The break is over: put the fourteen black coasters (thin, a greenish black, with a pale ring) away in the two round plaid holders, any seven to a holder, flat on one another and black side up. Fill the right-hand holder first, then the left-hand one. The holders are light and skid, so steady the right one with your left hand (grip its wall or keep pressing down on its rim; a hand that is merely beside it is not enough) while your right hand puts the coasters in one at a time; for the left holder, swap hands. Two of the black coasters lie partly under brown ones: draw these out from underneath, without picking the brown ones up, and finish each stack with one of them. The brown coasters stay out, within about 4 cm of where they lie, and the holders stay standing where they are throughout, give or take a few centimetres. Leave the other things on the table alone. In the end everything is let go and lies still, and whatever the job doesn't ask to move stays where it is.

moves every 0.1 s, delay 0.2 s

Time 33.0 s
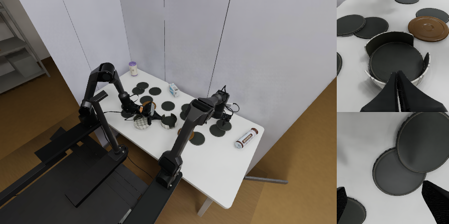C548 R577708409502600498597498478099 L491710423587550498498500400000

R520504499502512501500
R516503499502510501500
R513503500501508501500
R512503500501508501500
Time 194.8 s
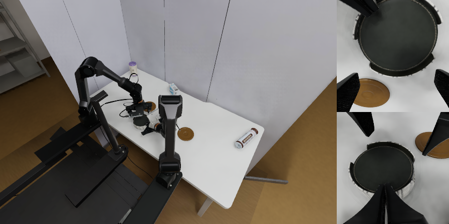C548 R465710413440550562571499570000 L454707431497599515403500477099

R496495499 L497492507
R496495499 L497494504
R496494499 L498495503
R496494499 L498496502
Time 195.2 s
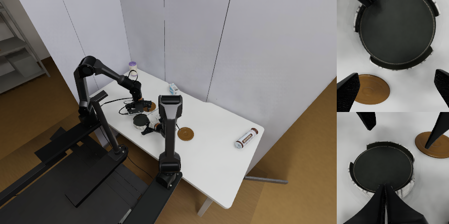C548 R466710413440551562572499570000 L454705432497599513402500478099

R496495499 L498497502
R496495499 L498497502
R496494499 L498497502
R496494499 L498497502
R496495499 L498497502
R496495499 L499497501
R496494499 L499498501
R496494499
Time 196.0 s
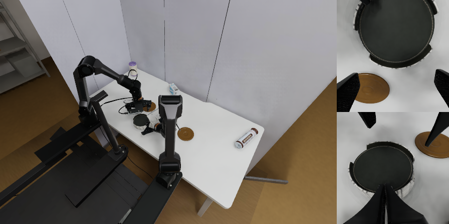C548 R466710413440551562572499570000 L454704433497599513402500478099

R496495499
R496495499
R497487498503499501500 L497496503499498499500
R498480496504500501500 L495493506500497498500
R501468493507501502500 L488486512500495496500
R502456491511501503500 L480481517501493495500
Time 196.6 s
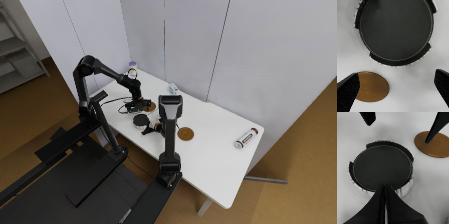C548 R466709412441552562572499569000 L454703433498599512403501477099

R504449490514502504540 L476478520502491494500
R505447489515502504540 L475477522502490493500
R503454490514501504540 L479482518502491494500
R500460492513500504540 L484487514501494496500
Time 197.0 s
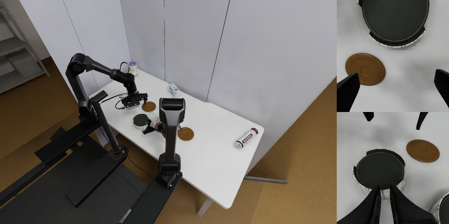C548 R470699409444548568575493566021 L449696439505599514405509469099

R496472495510499504540 L490495507501497498500
R492479498508498504537 L494500502
R491482500507497504521 L496503499
R491482501507497504507 L497503500
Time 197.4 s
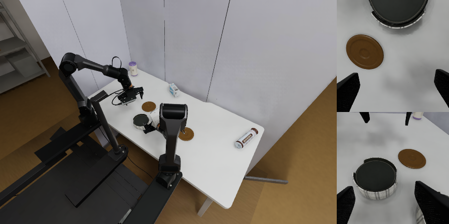C548 R473692407447543573577488563085 L444690444510598516409515463099

R490483501506497504500 L498502500
R490483501506497504500 L498502500
R490484501506497503500 L498502500
R491484501506497503500 L498503500
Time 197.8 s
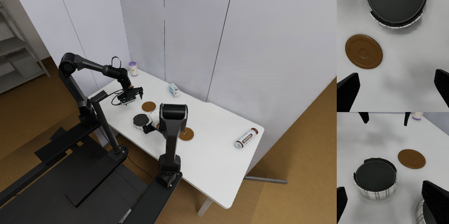C548 R473692406447543573577488562099 L444691444509598516408515462099

R491485501506497503500 L498503500
R491485501506497504500 L498502500
R491485500506497504500 L498503500
R491485501506497504500 L498503500
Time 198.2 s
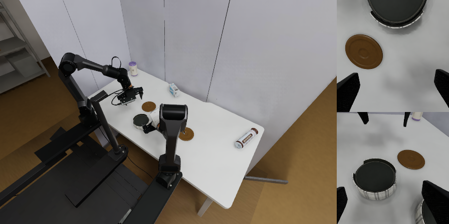C548 R473691407447542574577488562099 L444690444509598516408515462099

R490485500506496504500 L498503500
R490485500506496504500 L498503500
R490485500506496504500 L498503500
R489485500506496504500 L498502500
R489485500506496504500
R489485500506496504500
R489485500506496504500
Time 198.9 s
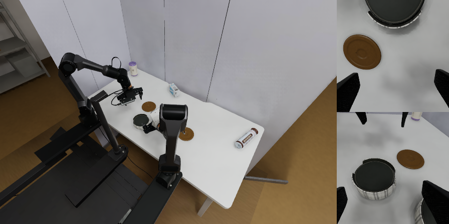C548 R474691407448543574578488562099 L443691443509598516408514462099

R489485500506496504500
R490487500505497503500
R493490500504498502500
R495494500502498501500
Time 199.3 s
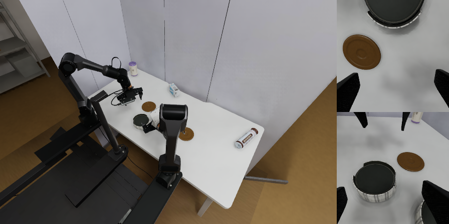C548 R473690407446540574577487562099 L443691443508598516408514462099

R497495500
R498496500
R498496500
R498497501
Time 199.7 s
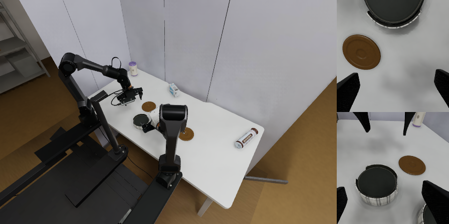C548 R472688407445538574576487563099 L443691443508598516408514463099

R498497501
R499497501
R499497501
R499497501
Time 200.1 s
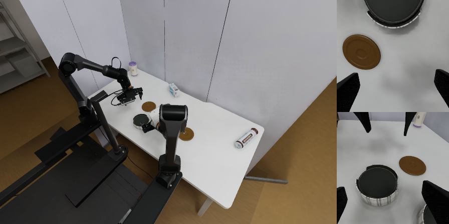C548 R472688407445538574576487563099 L443691443508598516408514463099

R499497501
R498497501
R498497501
R498497501
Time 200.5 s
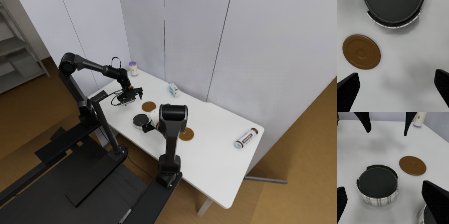C548 R472688407445538574576487564099 L443691443508598516408514463099

R499497501
R499497501
R499497501
R499497501
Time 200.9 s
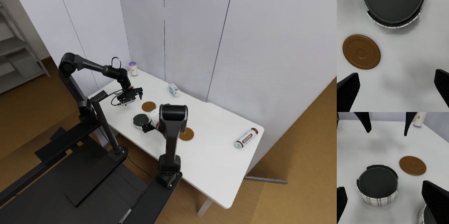C548 R472688407445538574576487564099 L443691443508598516408514463099

done
